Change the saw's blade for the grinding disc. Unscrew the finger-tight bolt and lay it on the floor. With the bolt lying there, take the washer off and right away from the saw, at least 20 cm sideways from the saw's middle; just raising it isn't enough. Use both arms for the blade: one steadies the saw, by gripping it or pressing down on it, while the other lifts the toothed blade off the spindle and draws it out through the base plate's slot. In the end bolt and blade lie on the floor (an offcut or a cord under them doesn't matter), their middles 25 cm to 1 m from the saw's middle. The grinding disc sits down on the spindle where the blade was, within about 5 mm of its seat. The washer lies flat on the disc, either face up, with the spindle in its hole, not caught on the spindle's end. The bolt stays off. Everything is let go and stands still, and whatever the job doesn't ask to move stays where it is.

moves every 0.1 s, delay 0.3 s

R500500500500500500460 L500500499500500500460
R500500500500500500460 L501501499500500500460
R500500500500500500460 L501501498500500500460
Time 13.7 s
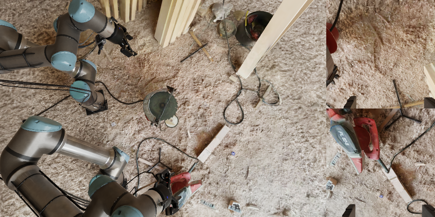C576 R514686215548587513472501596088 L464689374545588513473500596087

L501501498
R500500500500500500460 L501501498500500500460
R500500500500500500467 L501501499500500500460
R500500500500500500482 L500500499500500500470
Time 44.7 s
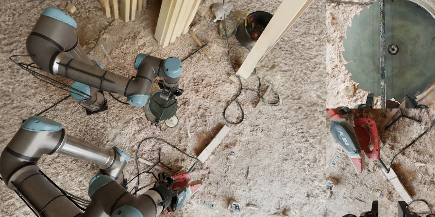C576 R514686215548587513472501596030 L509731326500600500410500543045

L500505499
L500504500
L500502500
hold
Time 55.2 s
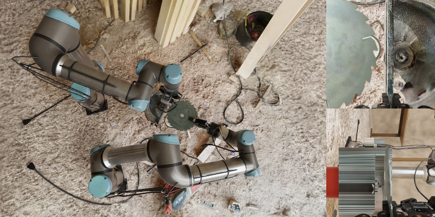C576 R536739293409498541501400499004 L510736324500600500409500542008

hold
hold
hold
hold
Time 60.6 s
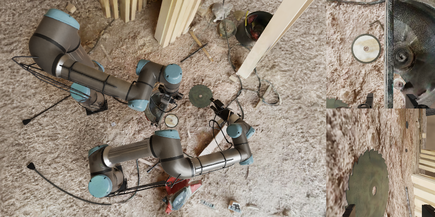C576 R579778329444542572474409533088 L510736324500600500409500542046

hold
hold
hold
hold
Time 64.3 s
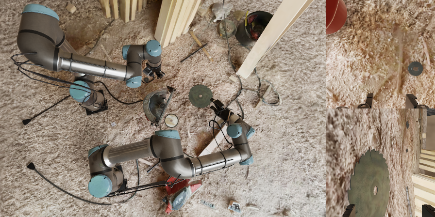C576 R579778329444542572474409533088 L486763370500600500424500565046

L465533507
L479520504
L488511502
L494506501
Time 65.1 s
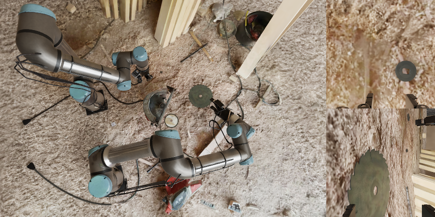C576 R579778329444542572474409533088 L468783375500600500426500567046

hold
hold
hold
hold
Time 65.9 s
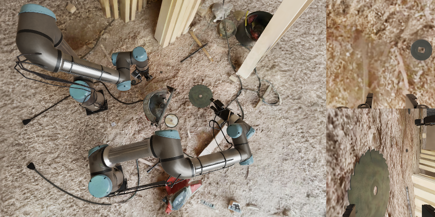C576 R579778329444542572474409533087 L467783375500600500426500567046

R500484500500500500472
R500491500500500500486
R500495500
R500497500
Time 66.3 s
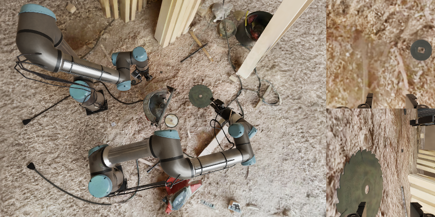C576 R579772329444542572474409533055 L467783375500600500426500567046

hold
hold
hold
R498501500499500501500
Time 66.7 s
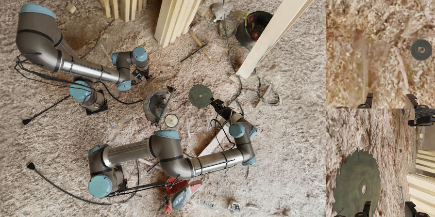C576 R579771329444542572475409533048 L467783375500600500426500567046

R493503499496500503500
R485505497491500506500
R475509495485500509500
R464512492479501513500
R455515489474502515500
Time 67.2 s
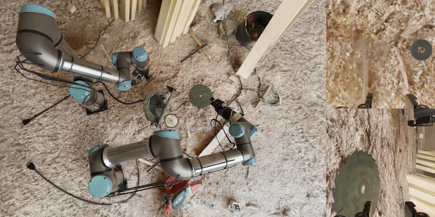C576 R579770329444542571475409534048 L467783375500600500426500567046

R447517485469503518500
R440519481464504519500
R434520476460505519500
R430521472457507518500
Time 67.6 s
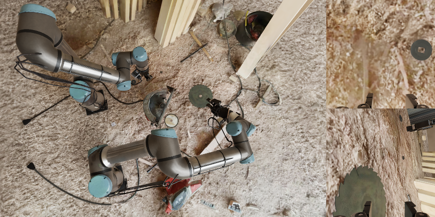C576 R571772327440547564484414548048 L467783375500600500426500567046

R428521468455508516500
R427520465454509514500
R429519463454510512500
R432518462456510510500
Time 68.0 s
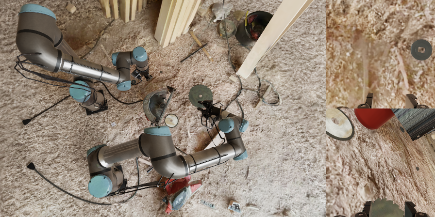C576 R557777322434556550498432573048 L467783375500600500426500567046

R436517463459511508500
R442515465463510505500
R450513468467509503500
R459510473473508502500
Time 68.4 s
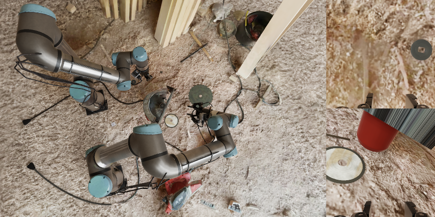C576 R540781313431564533510464593048 L467783375500600500426500567046

R470508480480506501500
R481505487487504501500
R489504492493502501500
R494503496496501500500
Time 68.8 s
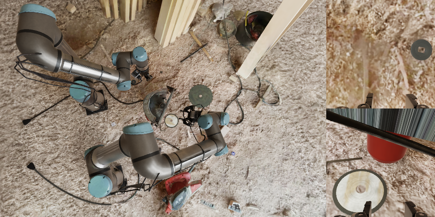C576 R528784306431569519518492598048 L467783375500600500426500567046

R496502498
R497502499
R498502500
hold
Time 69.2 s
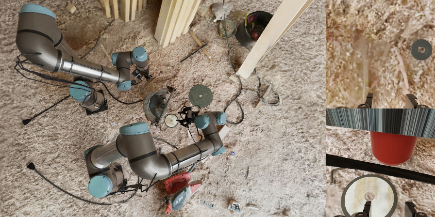C576 R524785303431571515521500598048 L467783375500600500426500567046

hold
hold
hold
hold
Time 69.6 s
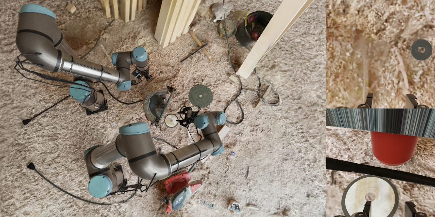C576 R524785303431571514521501598048 L467783375500600500426500567046

R490506503
R470516507
R460521510
R464518509
R474512506
R485507503
R493503502
R497501501
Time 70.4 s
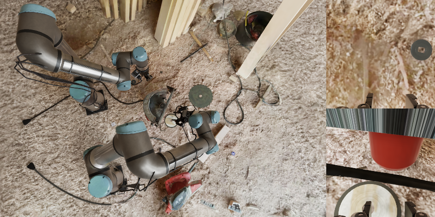C576 R516789305431571514521501598048 L467783375500600500426500567046

hold
hold
hold
hold
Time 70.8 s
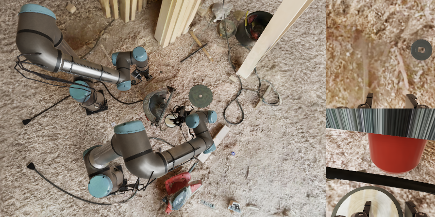C576 R513791305431571514521501598048 L467783375500600500426500567046

hold
R501500500
R501502500
R500503500
R500504500
R500504500
R500504500
R500503500
R500503499
R499502499
R500502499
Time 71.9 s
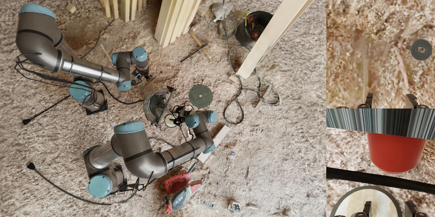C576 R514791306431571514521500598048 L467783375500600500426500567046

hold
hold
hold
R500499500500500500493
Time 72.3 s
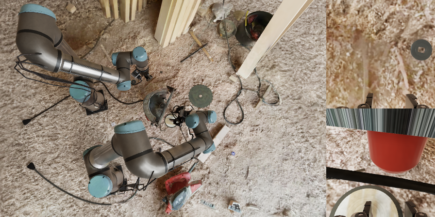C576 R513792305431571514521501598048 L467783375500600500426500567046

R500499500501500500493
R500499500500500500482
R500499500500500500482
R500499500500500500487
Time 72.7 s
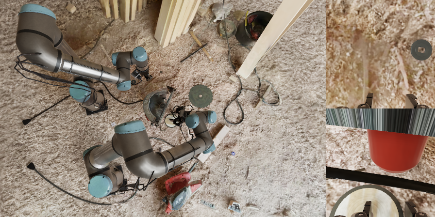C576 R513792305431571514521501598048 L467783375500600500426500567046

R500500500500500500489
R500500500500500500489
R500500500500500500489
R501496500500498500490
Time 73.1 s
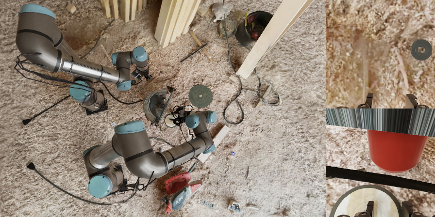C576 R513792305431571515521500598041 L467783375500600500426500567046

R505485499501494499490
R511468497501486499490
R517446496503478498490
R520423493504470497490
R520401490505463498490
R517382485505457498490
R512369481505454500490
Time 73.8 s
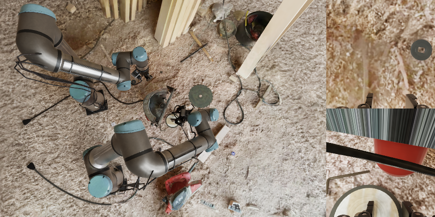C576 R516786304430571509511499599041 L467783375500600500426500567046

R507395484504464500490
R502392481504464502490
R497394479504466503490
R493394477504466504490
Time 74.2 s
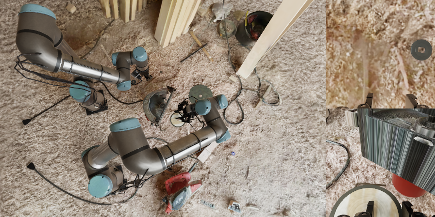C576 R520761301432572488478495598041 L467783375500600500426500567046

R491402478503469504490
R491422482502475504490
R493447487501483502490
R495468493501490501490
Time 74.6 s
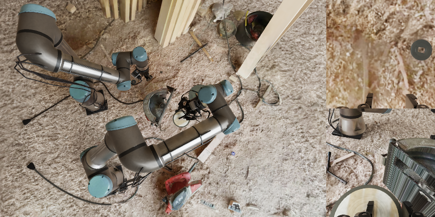C576 R520736296436571471452491587041 L467783375500600500426500567046

R497482496501495500490
R498490499
R499494500
R500496500
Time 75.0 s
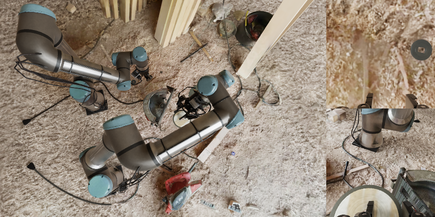C576 R519721293439570462438489578041 L467783375500600500426500567046

R500498500
hold
hold
hold
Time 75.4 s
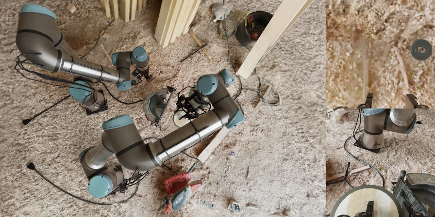C576 R518719292440570461437489577041 L467783375500600500426500567046

hold
R493502507501495500490
R473503524503480500490
R447504545506460501490
R419504564508441501490
R400504574509428502490
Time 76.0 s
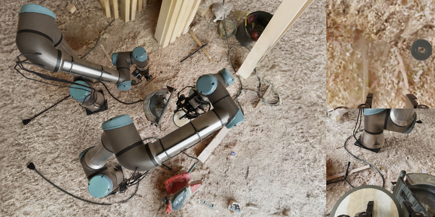C576 R518719293441571461436488576041 L467783375500600500426500567046

R417503559507441502490
R419502553506443503490
R435501539504455503490
R453501527502468502490
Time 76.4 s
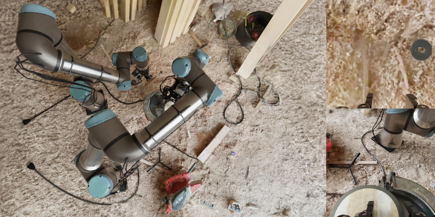C576 R502720306460573445411484543041 L467783375500600500426500567046

R470500517501480501490
R484500509500489501490
R492500504500495500490
R496501501
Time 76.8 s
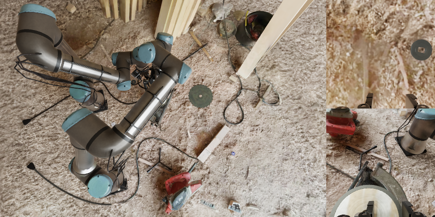C576 R485720317483575436402481504041 L467783375500600500426500567046

R498501500
hold
hold
hold
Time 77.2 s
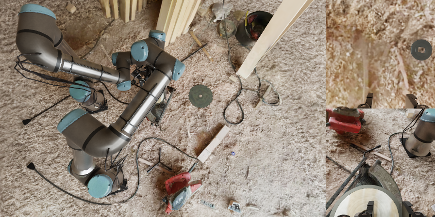C576 R482720318487575435402481498041 L467783375500600500426500567046

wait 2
R501508497
R502526491
R501544483500501500490
R500549481
R499540484
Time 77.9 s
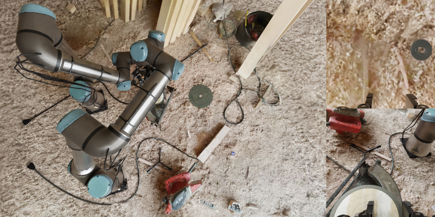C576 R482721318487575435402481498041 L467783375500600500426500567046

R499527488
R499515493
R500507496
R500503498
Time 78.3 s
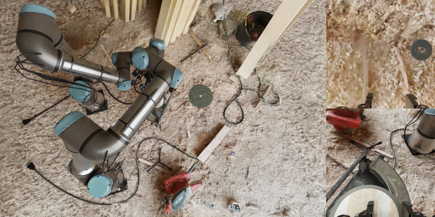C576 R482731314487575435402481498041 L467783375500600500426500567046

hold
hold
hold
hold
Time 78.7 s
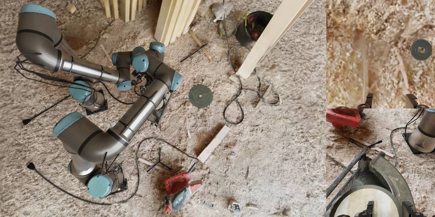C576 R482734313487575435402481498041 L467783375500600500426500567046

R510504496497501494490
R527512487492501484490
R536516484490501478490
R532515485491500481490
R523511490493500486490
R513507495496500492490
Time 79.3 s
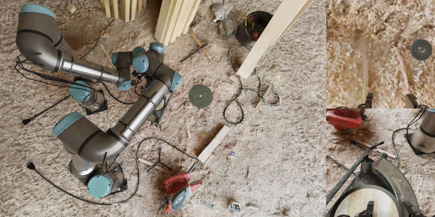C576 R485734312490574434401486499041 L467783375500600500426500567046

R506504498498500496490
R502503499
R501502500
hold
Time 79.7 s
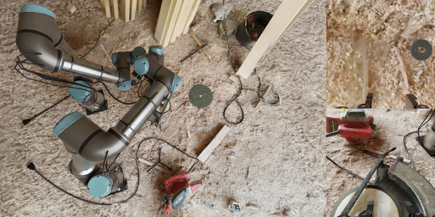C576 R491737309500571429400499500041 L467783375500600500426500567046

hold
hold
hold
hold
